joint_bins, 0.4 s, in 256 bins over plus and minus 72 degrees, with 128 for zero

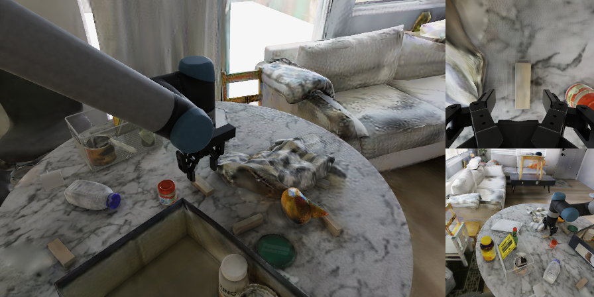R joints -202 -59 100 -131 -90 82, 618 -110 55, 0 0 -100, -97 26 0, 63. Camera 143 -511 572, 66 47 -58, 58 -82 0

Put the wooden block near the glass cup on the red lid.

128 130 131 124 128 129 138
